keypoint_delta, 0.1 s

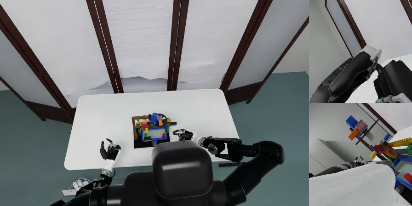R 105 986 472, -97 -14 20, 3 75 66, 22, tips -18 141 185, -14 179 189, -25 143 149, -46 148 144, -68 151 138. L -303 1016 437, -59 -34 73, 57 46 68, 25, tips 45 118 189, 45 183 194, 49 130 149, 69 134 140, 89 138 129. Camera 1182, -1 82 57, 100 1 0

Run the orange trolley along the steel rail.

R465524491515473538511495530t500500500i500499500 L500500500504503504497497496t500501500i500499500m500500500
